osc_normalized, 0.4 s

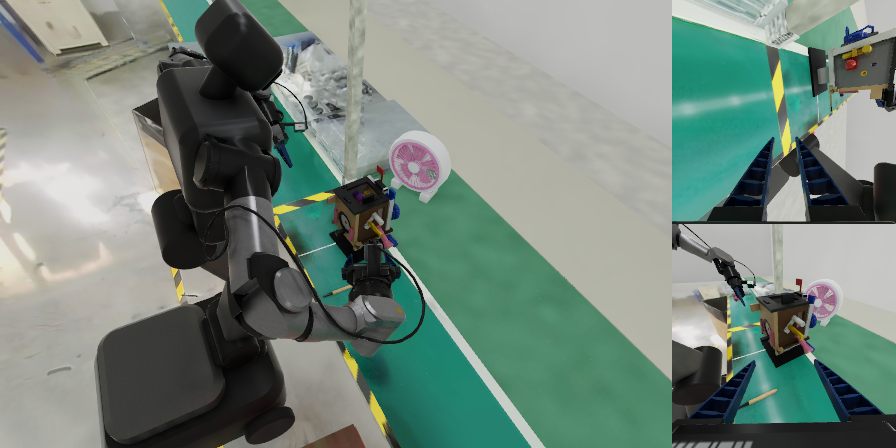R 270 -288 195, 40 86 -33, 91 -41 3, 85. L 259 279 105, 15 -74 -66, -11 -67 73, 29. Camera -130 -892 1081, 31 62 -73, 90 -43 1

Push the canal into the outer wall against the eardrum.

[0.000, 0.000, 0.000, 0.000, 0.000, 0.000, -0.70, -0.009, 0.655, 0.055, 0.546, -0.077, -0.160, 0.41]
